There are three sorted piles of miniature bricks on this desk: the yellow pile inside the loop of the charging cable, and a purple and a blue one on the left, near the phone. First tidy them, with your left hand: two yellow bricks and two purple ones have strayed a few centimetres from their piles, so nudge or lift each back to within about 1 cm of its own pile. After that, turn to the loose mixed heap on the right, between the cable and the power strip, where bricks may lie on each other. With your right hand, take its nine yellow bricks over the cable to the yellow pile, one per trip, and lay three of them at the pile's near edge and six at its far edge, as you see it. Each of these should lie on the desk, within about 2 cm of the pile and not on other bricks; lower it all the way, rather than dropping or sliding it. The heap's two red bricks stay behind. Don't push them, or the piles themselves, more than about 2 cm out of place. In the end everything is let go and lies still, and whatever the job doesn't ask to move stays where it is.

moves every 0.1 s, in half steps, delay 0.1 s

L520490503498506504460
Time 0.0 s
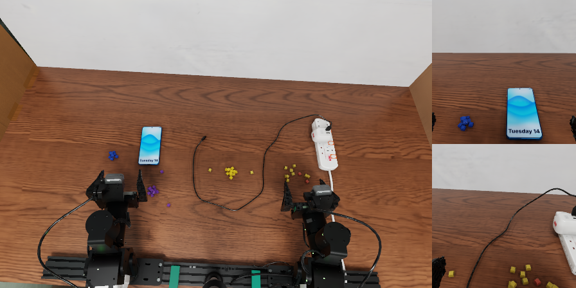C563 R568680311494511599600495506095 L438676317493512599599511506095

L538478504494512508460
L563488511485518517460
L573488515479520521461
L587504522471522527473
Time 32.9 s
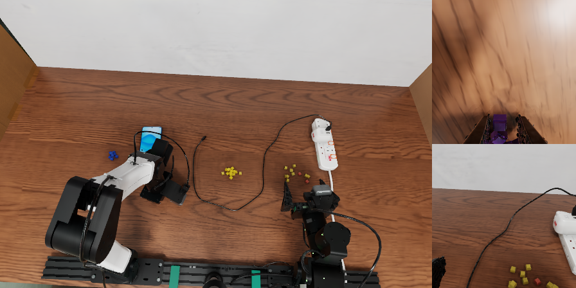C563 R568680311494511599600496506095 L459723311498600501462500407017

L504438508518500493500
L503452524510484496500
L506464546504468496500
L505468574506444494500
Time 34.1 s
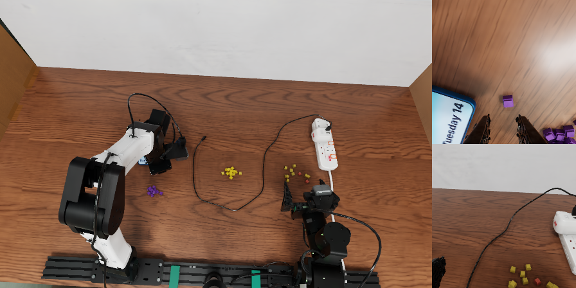C563 R568680311494511599600496506095 L460716333499600504536504407017

L494516496494484498500
L496512498496490498500
L498508498498494498500
L498504500
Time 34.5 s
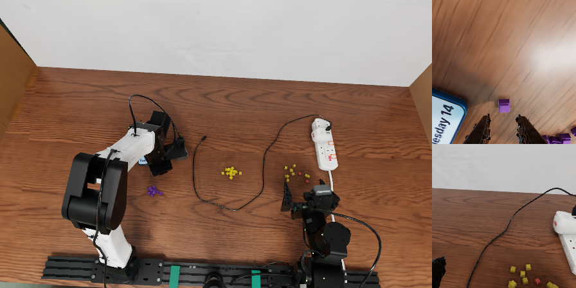C563 R568680311494511599600496506095 L459718332499600502540502409017

hold
L498502498
hold
hold
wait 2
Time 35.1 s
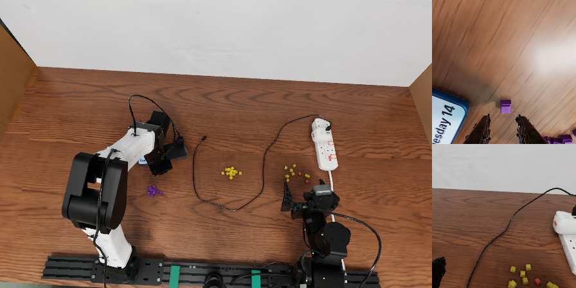C563 R568680311494511599600496506095 L459718332499600502541502409017

hold
hold
hold
hold
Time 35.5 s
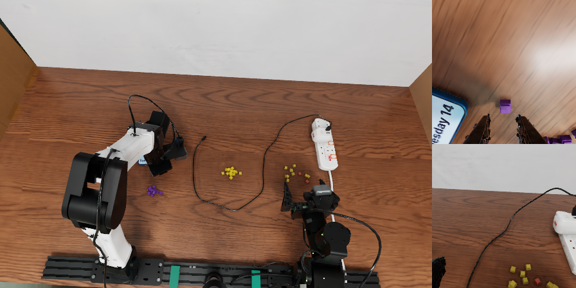C563 R568680311494511599600496506095 L459719332499600501542502409017

hold
L498512500498492502500
L498524500496486502500
L498526498496488502500
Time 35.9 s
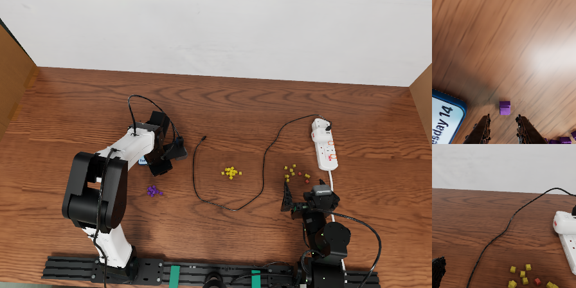C563 R568680311494511599600496506095 L459720332499600501545501410017

L498522498496492502500
L498512500
L498510502
L498504502
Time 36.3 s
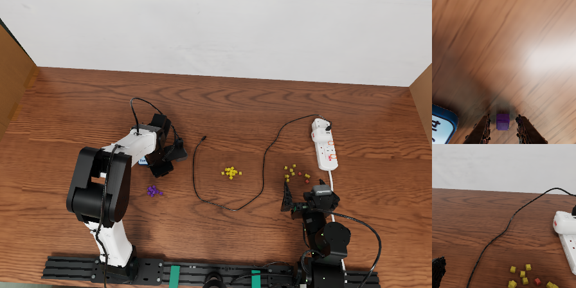C563 R568680311494511599600496506095 L459723332499600499548499412017

hold
hold
hold
L498500500498500502488
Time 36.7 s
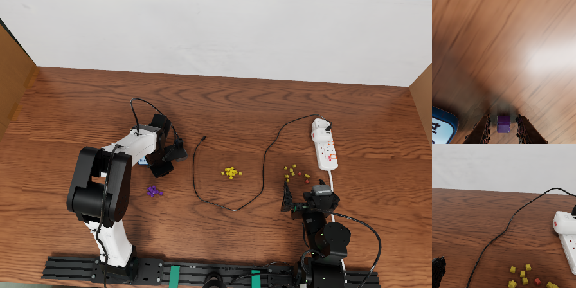C563 R568680311494511599600496506095 L459724332499600499548499412017

L498500500498500502488
hold
hold
hold
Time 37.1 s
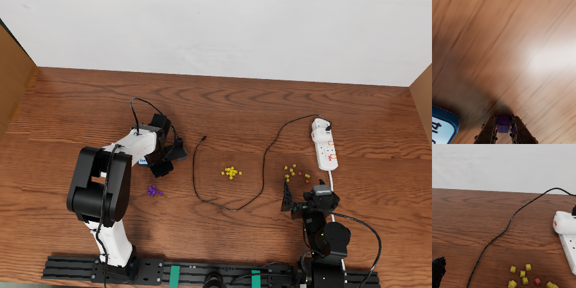C563 R568680311494511599600496506095 L459724332499600499548499412008

hold
L502474510508500500500
L503450516516500497500
L503438512518500497500
L502426508518500497500
L500434490516500497500
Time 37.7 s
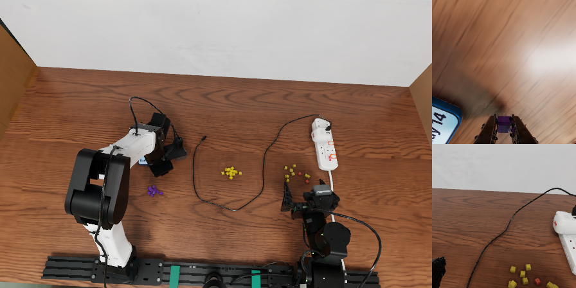C563 R568680311494511599600496506095 L459719332499600501548501412008

L495446472516500497500
L490462448512500497500
L487474433510502500500
L492486450508502500500
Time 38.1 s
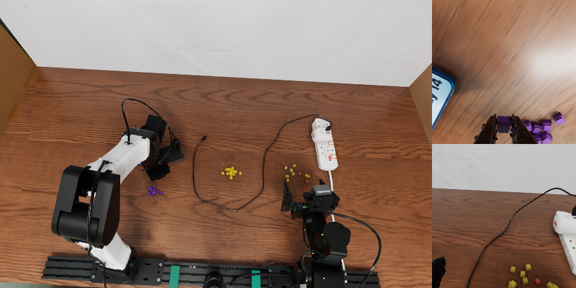C563 R568680311494511599600496506095 L458715324500600504548503412008

L497494474510500500500
L500508492504500500500
L500518490498500502500
L500516494
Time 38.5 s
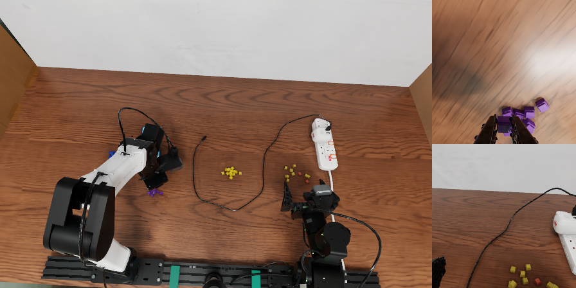C563 R568680311494511599600496506095 L457716321500600504549504413008

L500514494498502502500
L500506494
hold
hold
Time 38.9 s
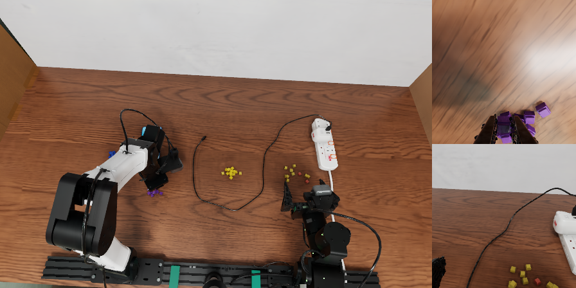C563 R568680311494511599600496506095 L457718321500600502549502413008

hold
L500504500502502500500
L500510500500500500500
L500516500498500500500
